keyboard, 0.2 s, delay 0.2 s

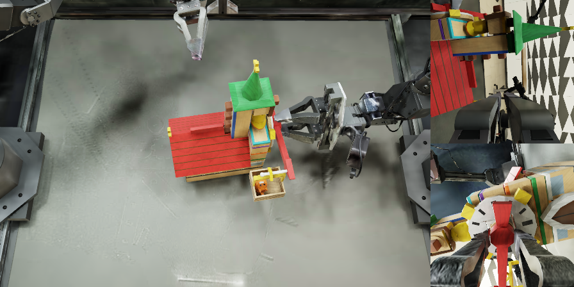R 121 711 336, -99 0 -16, 4 96 -27, 26. L -31 591 410, 22 27 -94, -5 -96 -29, 2. Camera 839, 0 92 38, 100 0 0

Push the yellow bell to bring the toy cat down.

R> a1 i1 x26 L> a3 r2
